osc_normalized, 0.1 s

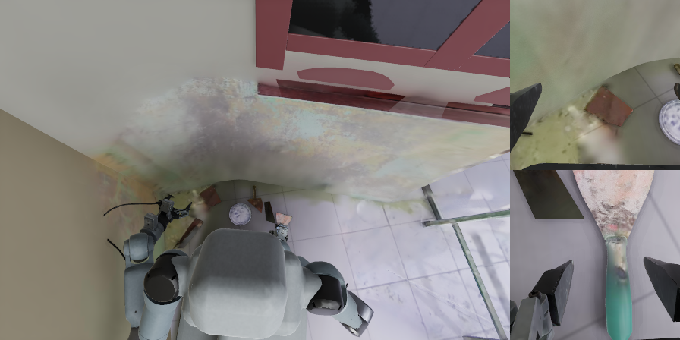R 197 -148 68, 34 -6 -94, -19 -98 0, 60. L 287 336 358, 76 -21 -61, -25 -97 2, 101. Camera 71 -17 1433, 34 2 -94, 8 -100 1

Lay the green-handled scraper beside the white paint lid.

[0.000, -0.005, 0.002, 0.000, 0.000, 0.000, -0.19, 0.000, 0.000, 0.000, 0.000, 0.000, 0.000, -1.00]
